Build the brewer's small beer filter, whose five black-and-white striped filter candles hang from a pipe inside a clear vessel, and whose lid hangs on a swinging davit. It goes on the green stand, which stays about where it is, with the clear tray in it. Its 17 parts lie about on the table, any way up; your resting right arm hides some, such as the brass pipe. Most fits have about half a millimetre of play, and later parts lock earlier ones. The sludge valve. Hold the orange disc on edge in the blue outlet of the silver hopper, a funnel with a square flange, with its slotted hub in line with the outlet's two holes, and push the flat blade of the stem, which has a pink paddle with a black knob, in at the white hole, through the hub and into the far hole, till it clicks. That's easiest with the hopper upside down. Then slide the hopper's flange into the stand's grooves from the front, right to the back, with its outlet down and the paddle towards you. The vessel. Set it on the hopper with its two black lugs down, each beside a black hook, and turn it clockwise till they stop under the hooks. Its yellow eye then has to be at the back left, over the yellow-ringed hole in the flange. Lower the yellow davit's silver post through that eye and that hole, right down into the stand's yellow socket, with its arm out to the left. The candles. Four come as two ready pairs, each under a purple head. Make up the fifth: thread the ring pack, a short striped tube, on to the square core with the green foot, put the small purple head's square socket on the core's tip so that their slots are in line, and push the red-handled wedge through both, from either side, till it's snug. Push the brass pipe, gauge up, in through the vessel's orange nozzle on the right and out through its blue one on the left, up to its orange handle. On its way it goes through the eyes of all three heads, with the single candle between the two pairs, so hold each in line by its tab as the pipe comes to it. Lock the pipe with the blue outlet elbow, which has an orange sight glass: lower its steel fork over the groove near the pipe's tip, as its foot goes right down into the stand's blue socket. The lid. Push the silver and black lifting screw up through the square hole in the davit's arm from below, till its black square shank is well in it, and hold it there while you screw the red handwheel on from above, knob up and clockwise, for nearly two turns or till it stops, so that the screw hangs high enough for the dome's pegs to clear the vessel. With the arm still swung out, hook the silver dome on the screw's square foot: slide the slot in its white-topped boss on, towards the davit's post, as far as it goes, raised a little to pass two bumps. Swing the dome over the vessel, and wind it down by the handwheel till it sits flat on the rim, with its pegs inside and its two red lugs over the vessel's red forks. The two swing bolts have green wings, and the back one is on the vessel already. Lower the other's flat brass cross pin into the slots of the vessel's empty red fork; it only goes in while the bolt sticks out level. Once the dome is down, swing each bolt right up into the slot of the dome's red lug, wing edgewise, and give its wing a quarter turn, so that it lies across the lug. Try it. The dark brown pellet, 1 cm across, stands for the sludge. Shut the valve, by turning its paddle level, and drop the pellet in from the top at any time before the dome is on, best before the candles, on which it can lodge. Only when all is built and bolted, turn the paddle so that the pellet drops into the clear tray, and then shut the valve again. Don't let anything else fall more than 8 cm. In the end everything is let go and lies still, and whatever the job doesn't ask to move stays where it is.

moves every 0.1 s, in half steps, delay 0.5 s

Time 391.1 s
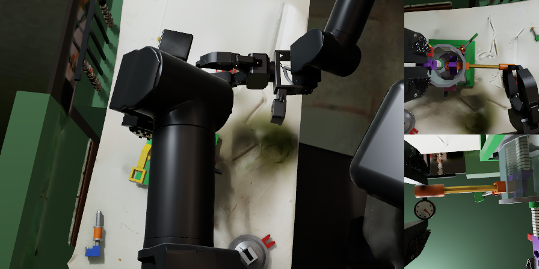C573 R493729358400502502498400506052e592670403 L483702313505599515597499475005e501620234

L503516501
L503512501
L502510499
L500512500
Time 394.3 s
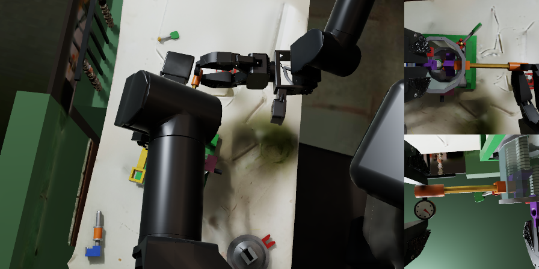C573 R493729358400502502498400506052e592670403 L484719313505599515597499475005e498629234

L498504501
hold
hold
hold
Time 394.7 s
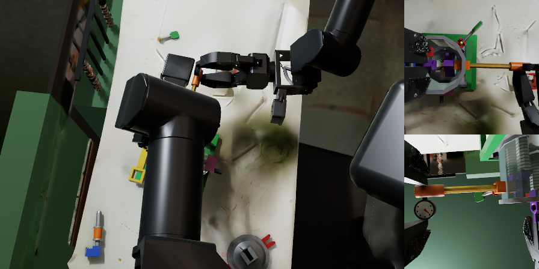C573 R493729358400502502498400506052e592670403 L484721313505599515597499475005e497631235

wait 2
L500502500
L502506499
L502508499
L502508499
L502508499
L501508497
L499510498
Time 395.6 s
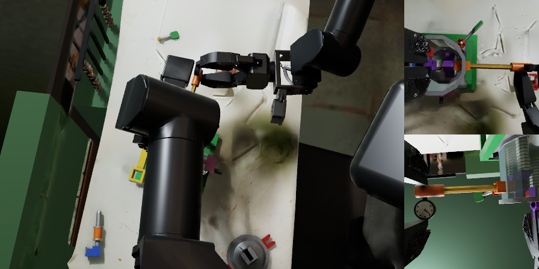C573 R493729358400502502498400506052e592670403 L483723313505599515597499475005e497631235

L500514500
L500512500
L502512499
L499512498e496518497
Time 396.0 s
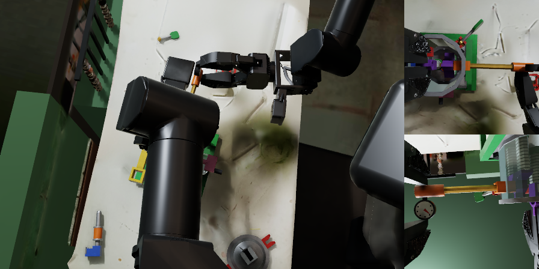C573 R493729358400502502498400506052e592670403 L484724313505599515597499475005e497632235

L501514497e496520497
L504512498
L502512499
L499512498
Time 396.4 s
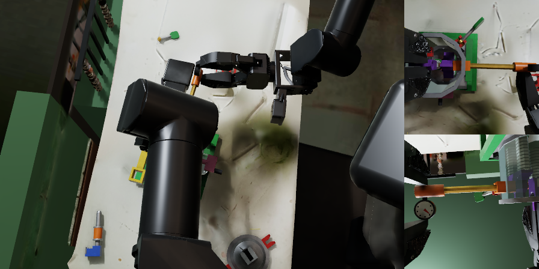C573 R493729358400502502498400506052e592670403 L484726313505599515597499475005e497634235

L499508498
hold
hold
hold
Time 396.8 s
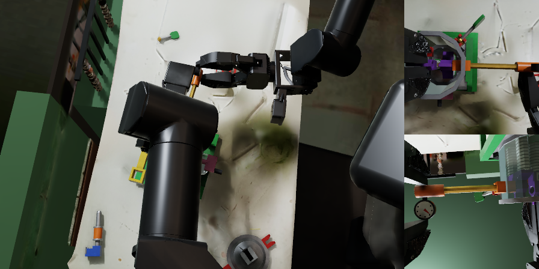C573 R493729358400502502498400506052e592670403 L484729313505599515597499475005e496637235

hold
R498500496 L501500502
R499500494 L503500505
R498500492 L505498509
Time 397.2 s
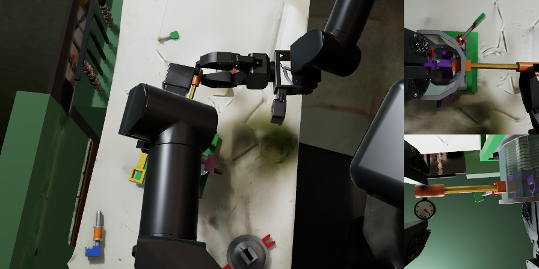C573 R493729358400502502498400506052e592670403 L484730313505599515597499475005e496637235

R497500490 L507498510
R499500489 L506498508
R499500489 L506500508
R501500493 L505498509
R500500496 L505498511
L505498509
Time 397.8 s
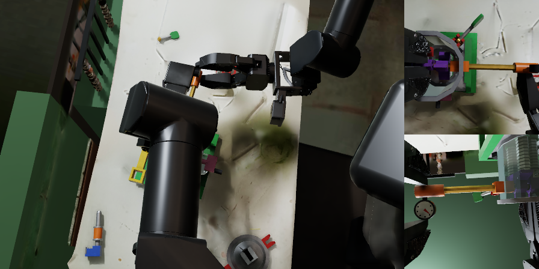C573 R493729357400502502498400506052e591670403 L484730314504599515597499475005e496638236

L505498509
L503498505
L504498503
L504498503
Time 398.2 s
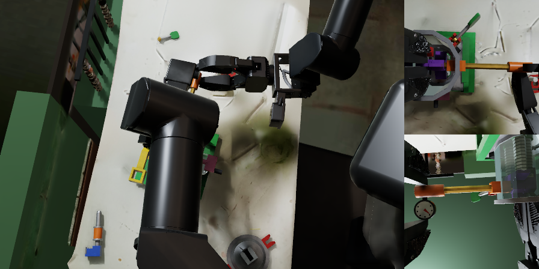C573 R492729356400502502498400506052e590671403 L484730315505599514597499475005e497638237

L504498503
L504498503
L504498503
L504498503
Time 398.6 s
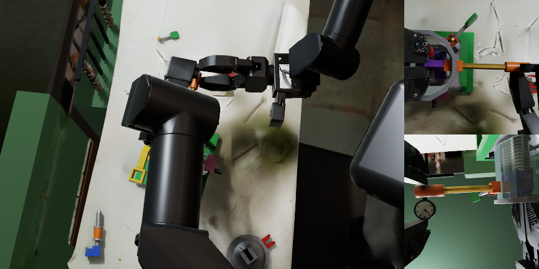C573 R492729356400502502498400506052e590671403 L484730316505599514597499476005e497638238

hold
hold
L501498502501500497514
L501500502501500497506
hold
L496502497
L496502497
L498502496
L498502496
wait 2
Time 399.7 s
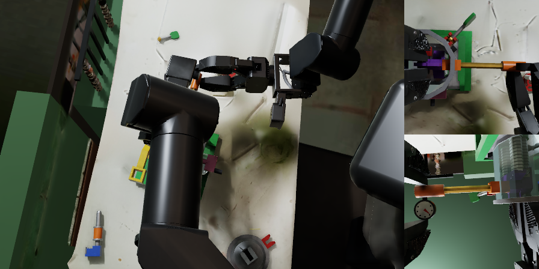C573 R493729356400502502498400506052e590671403 L485730317506599515597498475011e497638238

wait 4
L499486498
L499474498
L504454498
L510442497
L509448500501500502516
L509462500501500502516
L506480499500500500512
L502492499500500500505
hold
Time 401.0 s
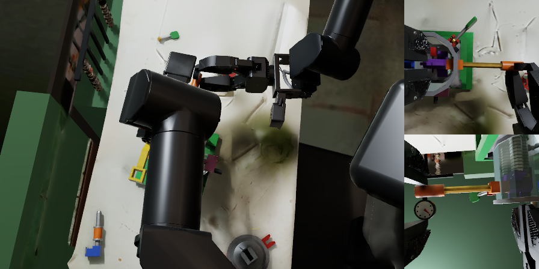C573 R493729356400502502498400506052e590671403 L485726316506599514597498476011e497635238

hold
hold
L503500501e499502498
L513504509503502496500e496508497
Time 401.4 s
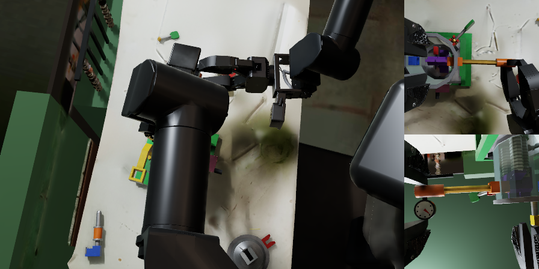C573 R493729356400502502498400506052e590671403 L487718316505599515597498475025e498631237

L531508518507504492500e495520496
L547512526510506488500e492530493
L559512533515506486500e491540491
L572512540518506482500e489552488
L582506541520506478500e490562485
L588500545524506477500e492570484
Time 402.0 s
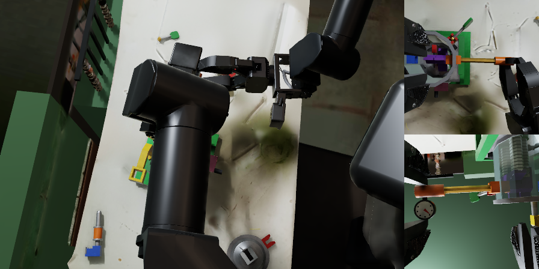C573 R493729356400502502498400506052e590671403 L488718317507598516597497475026e498632237

L589490547528504475500e495576478
L587478548531500473500e499584476
L582468546533498472500e504592473
L572458540535494471500e511596470
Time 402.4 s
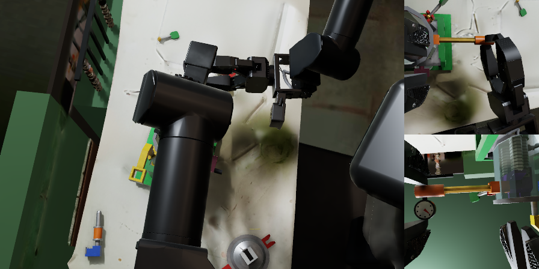C573 R493729356400502502498400506052e590671403 L501720324518595526595490470026e496641235

L558448535535490471500e519600463
L539442527535486471500e528602459
L520440517536480473500e536602452
L497442504536474473500e548602444
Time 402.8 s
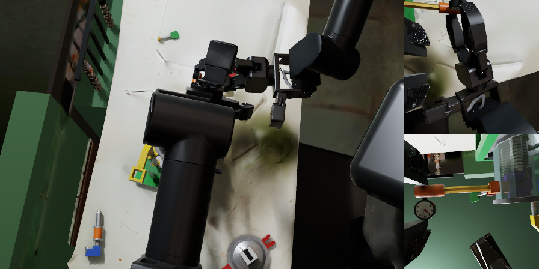C573 R493729356400502502498400506052e590671403 L518717333533584544592481465026e495656230

L479446490532470475500e558600441
L460456478528464477500e567594441
L447466462525460478500e577586436
L434482446520458481500e584576432
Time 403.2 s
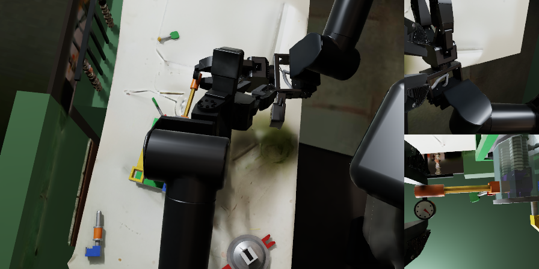C573 R493729356400502502498400506052e590671403 L528706340543563565590473467026e500676223

L427498432513456482500e593566430
L423512416510452484500e598556428
L426526403505452488500e605544424
L431538391497452490500e606530426
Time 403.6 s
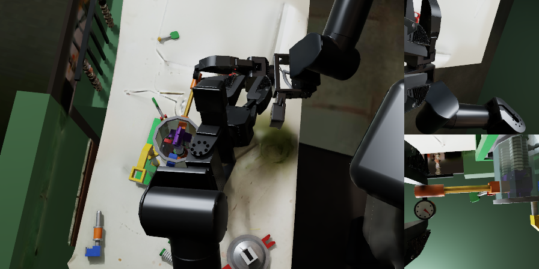C573 R493729356400502502498400506052e590671403 L522696338533539586591464481026e512695211

L441546384491454491500e605516429
L454550378488456495500e605502429
L465552374483458497500e603490430
L477552375479462497500e596478433
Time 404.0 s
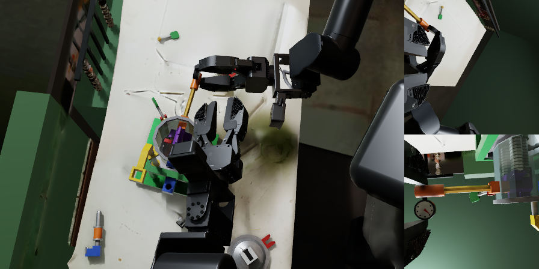C573 R493729356400502502498400506052e590671403 L506696323506529596589455508026e530707197

L487548377477466498500e589468437
L497544380473470500500e585460441
L506538389472474503500e577452445
L514532399472478503500e570448449
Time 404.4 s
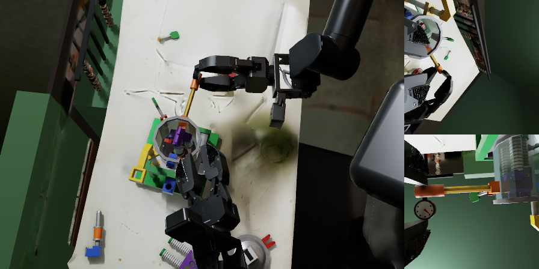C573 R493729356400502502498400506052e590671403 L495705299477535591579453539026e551710183

L517528406472482503500e560444454
L523520417472486503500e551444458
L524516427472488503500e541444466
L525512438475492504500e534446469
